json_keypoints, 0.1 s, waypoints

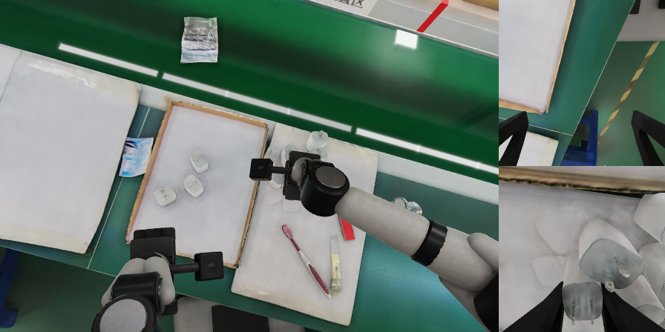R 454 -110 54, -1 0 -100, 97 -23 -1, 30. L 302 179 148, 0 0 -100, -100 1 0, 89. Camera 304 88 796, 26 -13 -96, -10 -99 11
{"right": {"points": [455.7, -109.8, 173.8, 429.9, -104.6, 54.1, 478.7, -116.1, 53.6]}, "left": {"points": [302.0, 178.8, 268.3, 247.1, 179.5, 148.4, 356.1, 177.9, 148.1]}}

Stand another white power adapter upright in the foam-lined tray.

{"right": {"points": [455.2, -109.6, 173.9, 445.0, -108.4, 54.0, 464.4, -112.8, 53.9]}}
